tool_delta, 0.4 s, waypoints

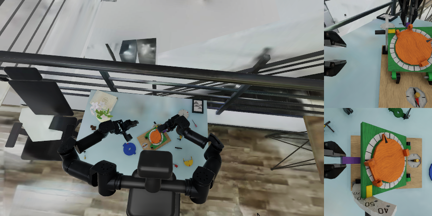R 69 1292 316, -19 97 -12, -51 0 86, 14. L -198 1261 361, 60 71 37, -61 70 -36, 26. Camera 1427, 2 93 37, 100 -2 0

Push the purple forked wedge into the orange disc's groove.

R508500506500500500486 L500500500500501500501
